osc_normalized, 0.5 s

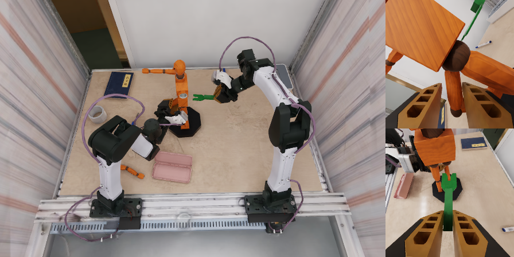R 404 -106 197, 5 72 -70, 99 -13 -6, 14. L 404 76 156, 91 -40 8, -16 -52 -84, 34. Camera -171 4 939, 50 -1 -87, -2 -100 0

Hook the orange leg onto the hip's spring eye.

[0.024, -0.001, 0.052, -0.031, -0.308, 0.014, 1.00, -0.220, 0.207, -0.102, -0.014, 0.258, 0.158, 0.29]
